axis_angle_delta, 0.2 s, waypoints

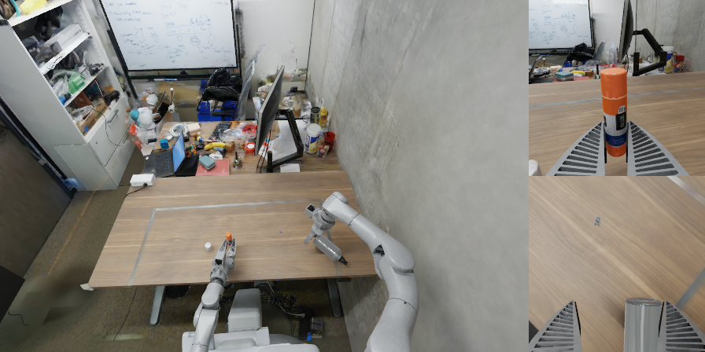R 615 -220 126, 18 11 -98, 66 -75 4, 108. L 622 202 100, 95 -17 -27, -17 -98 0, 28. Camera -41 43 1286, 68 -2 -73, -5 -100 -2

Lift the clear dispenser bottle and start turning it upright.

right position: 0.0 -2.0 -0.2; rotation: -0.86 0.41 -0.31 4.8; gripper: 11.0
left position: 0.0 0.0 0.0; rotation: -0.95 0.12 -0.29 0.1; gripper: 2.1
